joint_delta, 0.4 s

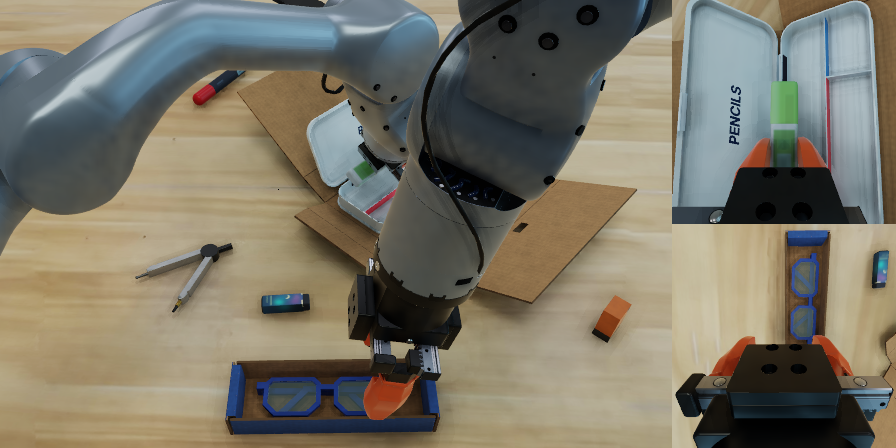R joints 64 118 -96 57 6 -28, 176 3 112, -1 21 -98, 100 4 0, 55. L joints -50 148 -126 40 31 7, 510 -16 48, 65 1 -76, -58 -64 -50, 22. Camera -62 19 521, 69 4 -72, 4 -100 -1

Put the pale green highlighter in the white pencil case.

R500500500500500500501 L501505520475501501478
